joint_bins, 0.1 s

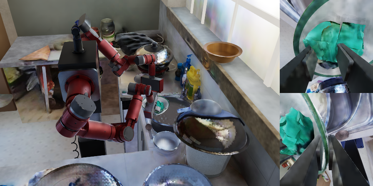R joints 143 -110 38 73 34 -90 -89, 404 -29 137, 19 41 -89, -39 -81 -45, 7. L joints -133 -106 146 -80 -35 103 -115, 421 90 160, -1 -21 -98, 73 -67 14, 31. Camera 153 -1248 1134, 11 82 -56, 99 -14 0

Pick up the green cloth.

128 128 128 128 128 128 128 0 128 125 129 131 129 127 127 0
